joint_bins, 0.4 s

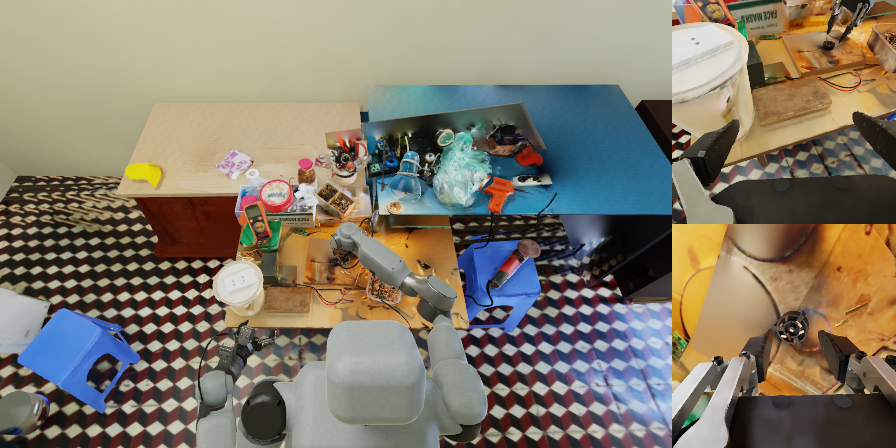R joints -1 85 -38 56 149 19 73, 607 66 64, 16 16 -97, -87 -45 -22, 47. L joints 119 -73 -70 -134 -25 27 35, 295 324 179, 77 -24 -58, -27 -96 4, 100. Camera -94 49 1421, 54 2 -84, 1 -100 -1

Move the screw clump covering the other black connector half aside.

131 109 131 149 130 143 146 121 128 128 128 128 128 128 128 255
